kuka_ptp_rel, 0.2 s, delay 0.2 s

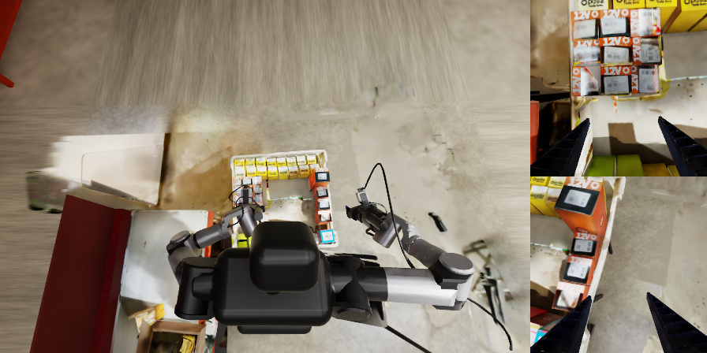R joints 18 -99 21 -121 -37 14 -45, 304 -393 249, 55 17 -82, 31 -95 0, 69. L joints -26 32 -54 -115 9 90 20, 313 106 160, 41 3 -91, 6 -100 0, 89. Camera 71 9 1450, 30 1 -95, 0 -100 -1

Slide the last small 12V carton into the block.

R: GRIP(70.0)
L: PTP_REL {A1 -0.04, A2 -0.09, A3 0.01, A4 0.19, A5 0.02, A6 -0.08, A7 0.05}
L: GRIP(89.9)
